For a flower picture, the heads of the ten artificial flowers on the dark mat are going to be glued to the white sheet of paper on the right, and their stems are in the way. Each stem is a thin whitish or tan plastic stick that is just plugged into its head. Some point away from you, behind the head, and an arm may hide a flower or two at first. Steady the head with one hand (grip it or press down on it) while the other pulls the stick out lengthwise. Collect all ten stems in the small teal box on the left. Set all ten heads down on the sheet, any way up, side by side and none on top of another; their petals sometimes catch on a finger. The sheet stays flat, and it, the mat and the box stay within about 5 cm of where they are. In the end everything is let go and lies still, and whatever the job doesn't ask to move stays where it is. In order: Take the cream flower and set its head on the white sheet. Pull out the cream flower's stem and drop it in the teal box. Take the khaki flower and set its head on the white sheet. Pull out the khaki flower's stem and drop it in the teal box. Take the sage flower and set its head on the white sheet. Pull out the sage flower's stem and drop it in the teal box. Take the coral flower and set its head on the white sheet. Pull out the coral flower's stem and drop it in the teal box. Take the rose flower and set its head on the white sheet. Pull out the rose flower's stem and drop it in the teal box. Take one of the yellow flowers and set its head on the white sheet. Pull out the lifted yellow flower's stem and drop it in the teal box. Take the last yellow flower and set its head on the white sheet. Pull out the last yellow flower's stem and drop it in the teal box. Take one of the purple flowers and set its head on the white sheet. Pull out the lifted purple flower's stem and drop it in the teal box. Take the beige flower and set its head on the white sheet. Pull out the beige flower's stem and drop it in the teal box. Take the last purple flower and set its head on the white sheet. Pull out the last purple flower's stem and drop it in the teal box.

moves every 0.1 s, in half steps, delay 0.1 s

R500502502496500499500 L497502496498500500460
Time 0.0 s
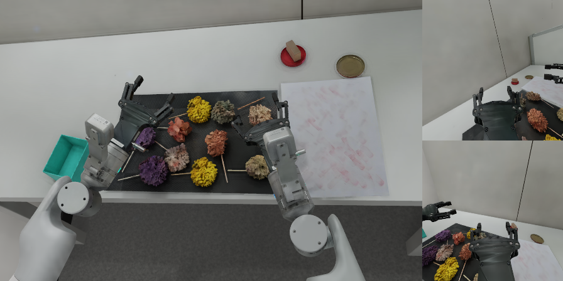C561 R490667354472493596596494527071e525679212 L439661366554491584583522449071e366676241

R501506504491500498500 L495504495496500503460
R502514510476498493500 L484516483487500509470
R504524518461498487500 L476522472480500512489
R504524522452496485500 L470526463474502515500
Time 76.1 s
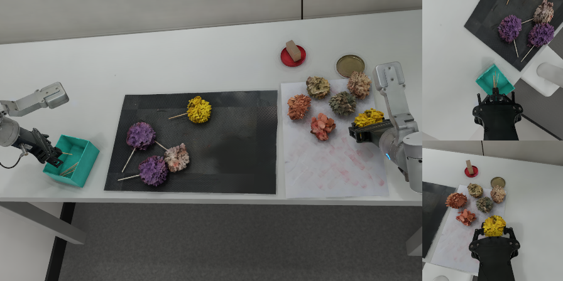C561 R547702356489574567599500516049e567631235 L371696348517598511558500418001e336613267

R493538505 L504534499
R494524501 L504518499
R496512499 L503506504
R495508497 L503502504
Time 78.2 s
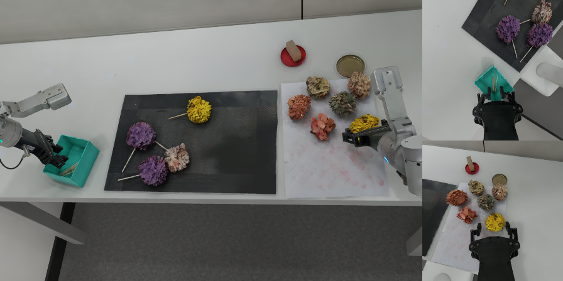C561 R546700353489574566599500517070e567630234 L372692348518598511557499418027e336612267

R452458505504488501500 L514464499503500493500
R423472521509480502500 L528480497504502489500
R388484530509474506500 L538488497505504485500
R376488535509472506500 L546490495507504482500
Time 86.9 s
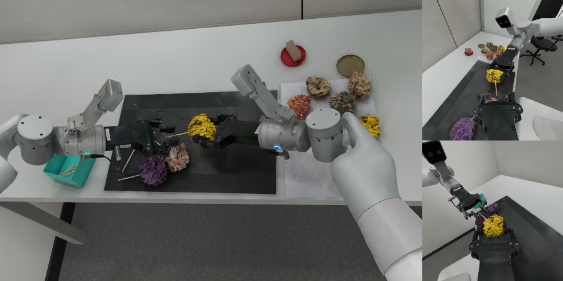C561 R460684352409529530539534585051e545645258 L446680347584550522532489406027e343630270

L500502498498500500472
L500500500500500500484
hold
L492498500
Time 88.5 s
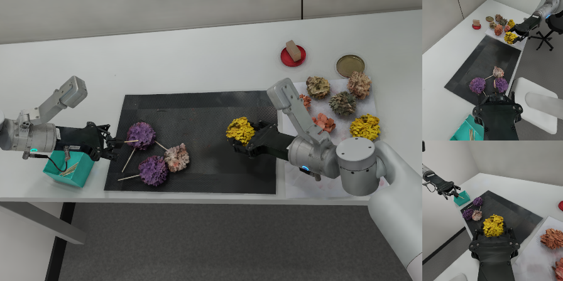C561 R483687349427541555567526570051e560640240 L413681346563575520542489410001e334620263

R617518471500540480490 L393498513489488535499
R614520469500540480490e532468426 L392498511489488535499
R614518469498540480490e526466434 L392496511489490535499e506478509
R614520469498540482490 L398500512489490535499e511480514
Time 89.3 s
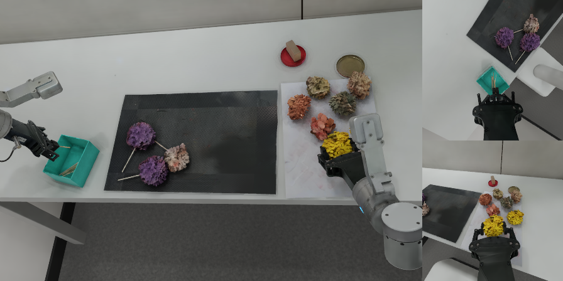C561 R530694340482553583598502520051e571627218 L373685349519598512557499418001e336611266

R517558515497506496490 L494568499
R498554521 L502564498
R494548522 L504552499
R495530515 L504530499
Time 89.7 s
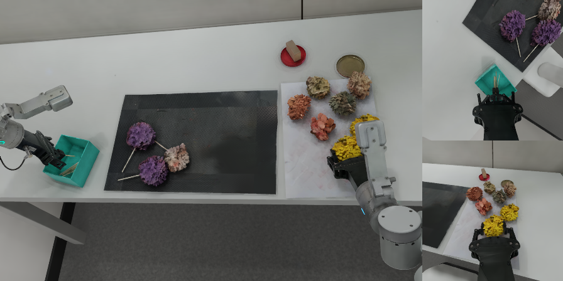C561 R534705343488555583599499515051e569633220 L371699349516598511558500419001e337615267

R496516509 L504514499
R497504505 L505504503
L505500503
L505498503
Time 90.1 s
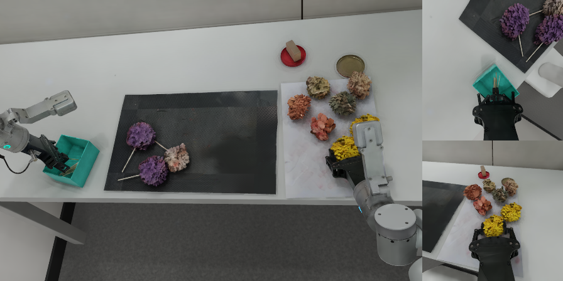C561 R534707344488555583599500515051e568635222 L371701348516598511558499419001e337617268

L502498502
L502498502
L504498501
hold
hold
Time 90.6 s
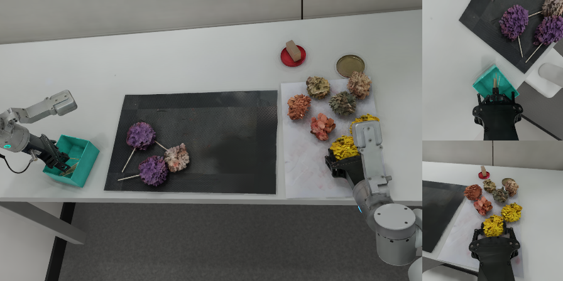C561 R534707344488555583599500515051e568635222 L371701349516598511558499418001e337617268

hold
R500500500500500500521 L500498500500500500527
R500500500500500500521 L500498500500500500527
R501494496500500500517 L500492500500500500521
R503486493 L500486500500500500505
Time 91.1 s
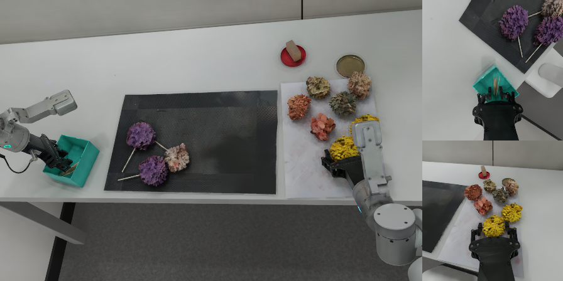C561 R533707344487555583599500515068e569635222 L371701349517598511558499418025e337616268

R506462480 L498460502
R508442470 L496438501
R502442471 L498436502
R495450474500496498500 L500446502502500500500
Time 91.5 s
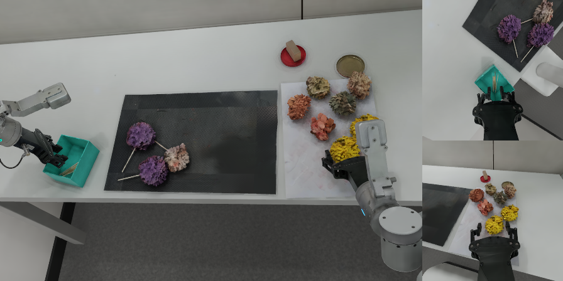C561 R534699340487554583599500515070e571629219 L372692349517598511557499418027e336614267

R454468485498486498500 L510466498503502495500
R420480496497476496500 L515482495504504491500
R387484504495468497500 L523490491506508487500
R374484505495466497500 L527492491507508486500
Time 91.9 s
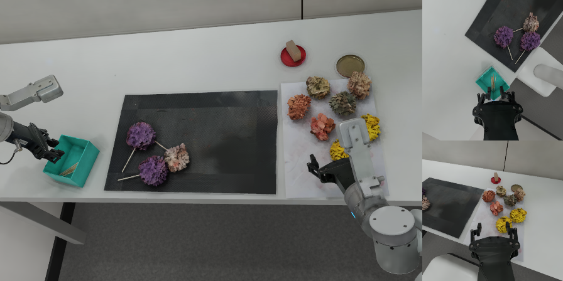C561 R520694337477558578595498530070e571628220 L375686348524596513554498416027e334612264

R369482506495466497500 L527492491507508486500
R368486504495466497500 L528492488505510485500
R369486506495464497500 L526494489505510485500
R371488505495464497500 L528494488506510487500
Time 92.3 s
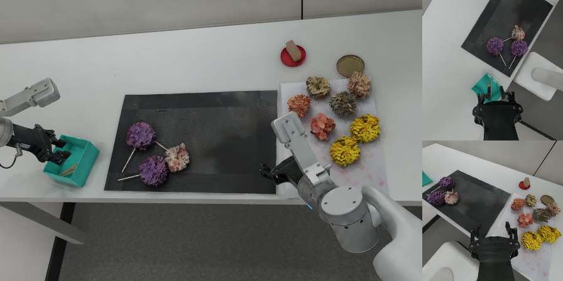C561 R496692337462562569586497551070e567635228 L381684346534593515549496413027e332613261

R373488507495466497500e454546568 L529494490506508487500
R371490505495466497500e447542572 L529492490507508484500
R369490506496466499500 L526492489507508484500
R371494505495464497500 L526494489506510487500
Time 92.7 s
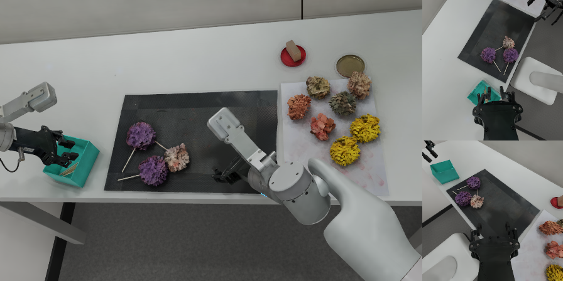C561 R466691338446566552568497573070e556643245 L388682344546587517542496409027e330615258

R371496505495464497500 L528494488506510487500
R373496505495466497500 L528494488505510485500
R383498505495468495500 L525494491506508487500
R393500505495470495500 L523494491506506489500
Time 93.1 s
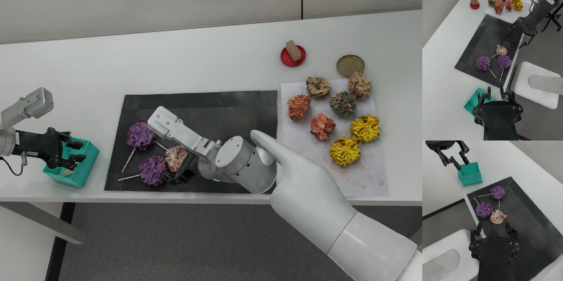C561 R440691338437570534547499588070e543643260 L394680342556581517535496406027e329616256

R430500506497482496500 L515496493503504493500
R462498503500490498500e469500518 L507500495501502496500
R488500502
R496500501
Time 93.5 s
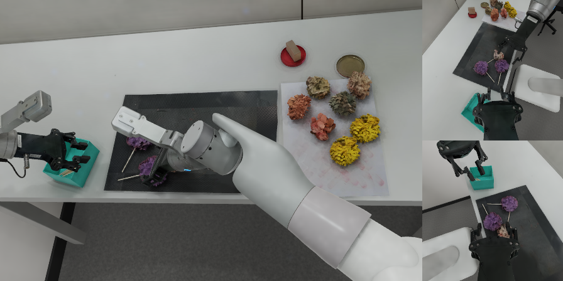C561 R431691339436572527538499593070e534642268 L396680341560578517533496406027e329616255

hold
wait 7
R500500502500496500500
R501504504499490496500
R502506508498484492500
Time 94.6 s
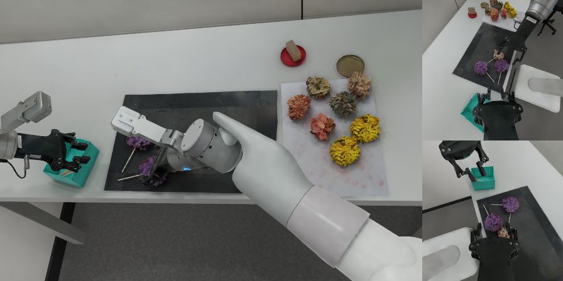C561 R431692339435572525535500594070e533641269 L396680341560578518533496406027e329617255

R495506507499486494500
R493510507499490496500
R486530503500494498500
R481548506
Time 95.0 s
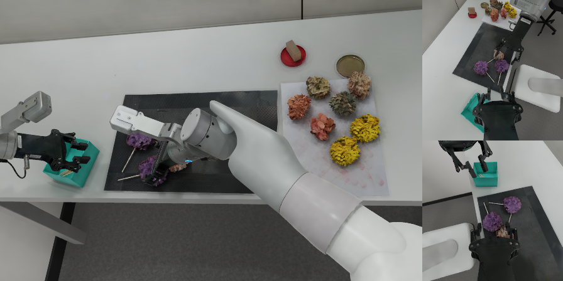C561 R430694341436574520528499596070e529639272 L396680341560578518533496406027e329617255

R478560500
R478560500
R484542499
R489524498
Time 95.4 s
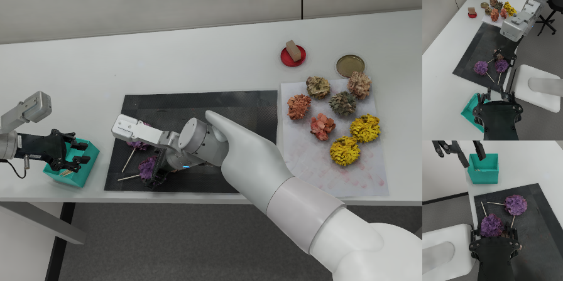C561 R426705341436574519528499596070e525642272 L396680341560578518533496406027e329617255

R496510499
R497504496
R497502496
R497502496
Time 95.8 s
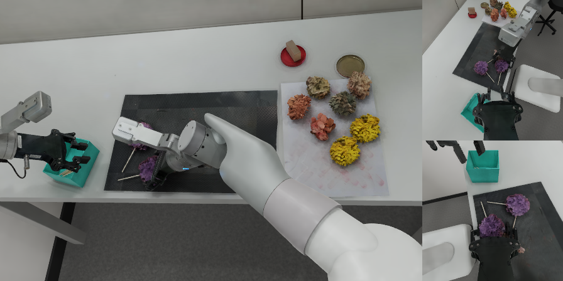C561 R426706341436574519528499596070e524643273 L396680341560578518533496406027e329617255

R497502496
R498502498
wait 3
R500500500500500500460
R500500500500500500460
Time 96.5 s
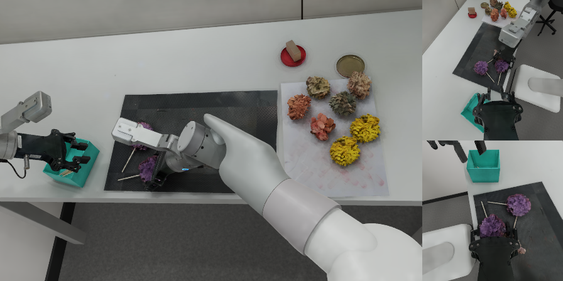C561 R426706341436574519528499596058e524643273 L396680341560578518533496406027e329617255

R500500500500500500460 L502500500502502498500
R500500500500500500460 L504500499
R500492500500500500460 L511504496506506489500
R500484500500500500460 L521504494512510479500
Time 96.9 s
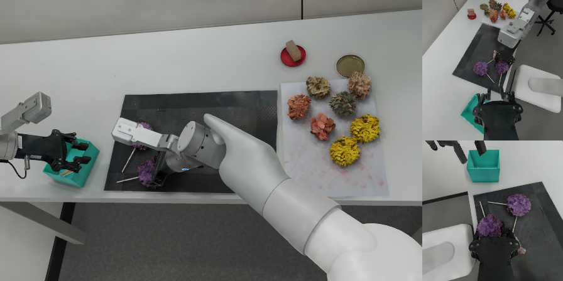C561 R425706341436575519528499596043e524642273 L398679340564575518530498405027e328617254

R500458502 L522510489514510477500
R503436504 L526508489513510475500
R512428508502498508490 L528508486513512473500
R522430510500494512490 L526508487515512473500
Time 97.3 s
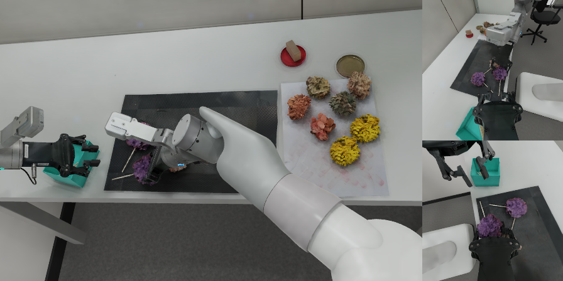C561 R425696340434573518526500596043e527639273 L404680338578559519521503402027e328621253

R550442517498490523490 L524510489513510475500
R565448520499486535490 L525510491512510477500
R564472522499494525490 L515508495507506486500
R540488515499498515490 L507506496503502493500
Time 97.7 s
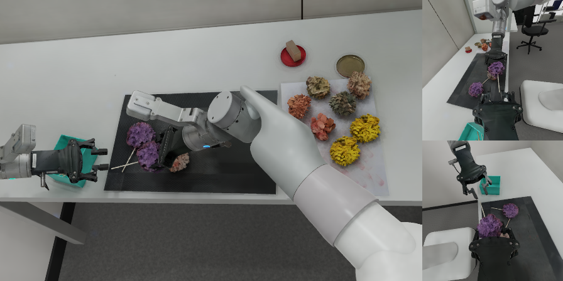C561 R436686343421560511518505598043e533637271 L409681336587545518516509402027e328624253

R515492505500498508490 L504500499
R509500504
hold
hold
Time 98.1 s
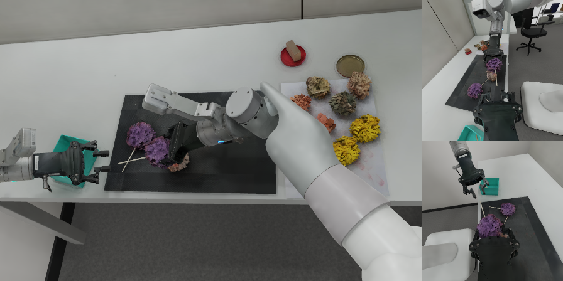C561 R437685344419557510516506598043e534637270 L409681336588544518516509402027e328625253

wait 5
L506502499
L509502496
L523506491
L529510492
L538518497
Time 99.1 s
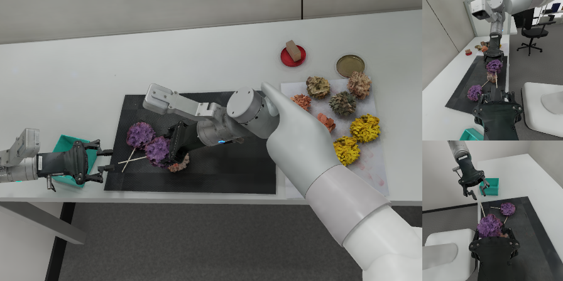C561 R437685344419557510517506598043e534637270 L413681336588543519516510402027e329625254

L541524502
L533520500
L518516498
L506510499
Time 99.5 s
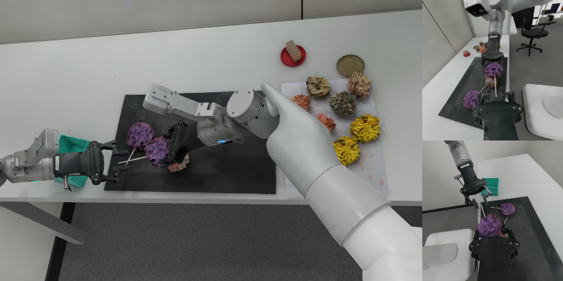C561 R437685344419557510517506598043e534637270 L419684337589542519516510402027e331627256

L502508498
L498506498
L498506498
L498506498
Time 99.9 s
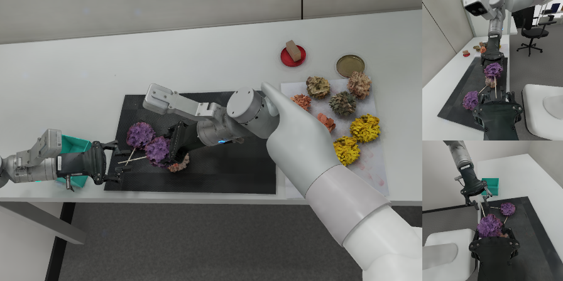C561 R437685344419557510517506598043e534637270 L420684337589543519516510402027e331627256

L500504498
hold
hold
hold
